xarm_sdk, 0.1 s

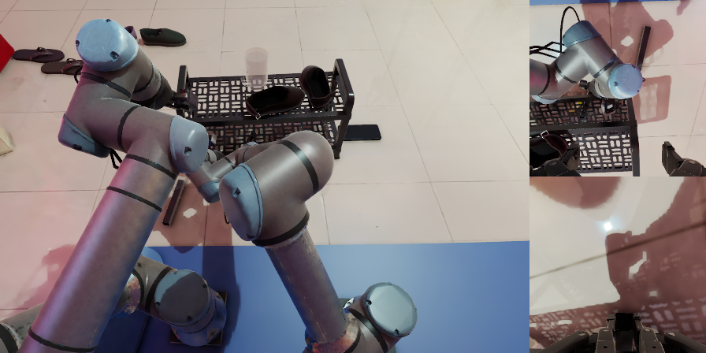R 522 186 22, 49 -39 -78, 36 90 -23, 22. L 376 291 435, 48 0 -88, -2 100 -1, 87. Camera -177 37 985, 56 3 -83, 5 -100 0
right.set_servo_cartesian([522.4, 186.2, 21.7, -163.5, 36.1, 168.0])
right.set_gripper_position(211)
left.set_servo_cartesian([376.2, 290.8, 435.2, -179.4, 28.7, -178.8])
left.set_gripper_position(849)

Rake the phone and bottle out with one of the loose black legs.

right.set_servo_cartesian([516.5, 171.9, 23.2, -164.0, 34.2, 156.7])
right.set_gripper_position(0)
left.set_servo_cartesian([376.2, 290.9, 435.2, -179.4, 28.7, -178.8])
